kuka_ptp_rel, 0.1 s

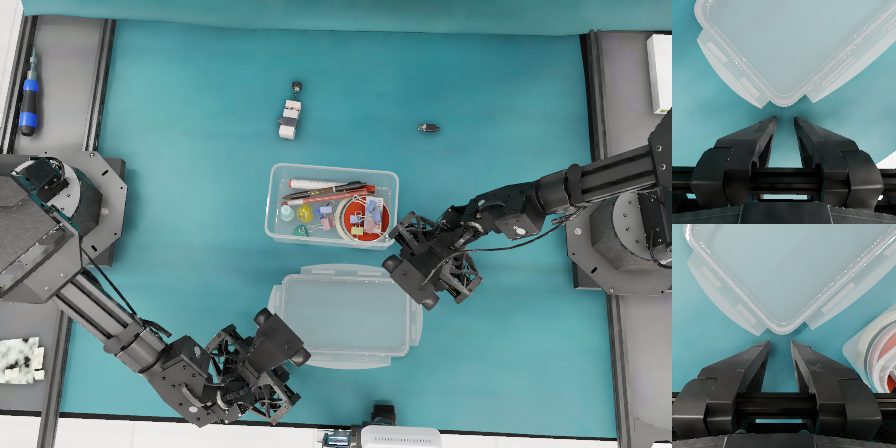R joints 5 9 44 38 22 -75, -83 -118 15, -27 30 -92, 68 73 4, 19. L joints -43 27 12 30 56 -108, -226 103 18, 31 -27 -91, -68 -73 -1, 17. Camera -237 -1 969, 24 1 -97, 4 -100 0

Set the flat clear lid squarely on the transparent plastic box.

R: PTP_REL {A1 0.21, A2 0.28, A3 -0.33, A4 -0.15, A5 -0.04, A6 0.31}
R: GRIP(17.8)
L: PTP_REL {A1 0.47, A2 -0.01, A3 -0.04, A4 0.05, A5 -0.12, A6 0.40}
L: GRIP(16.5)
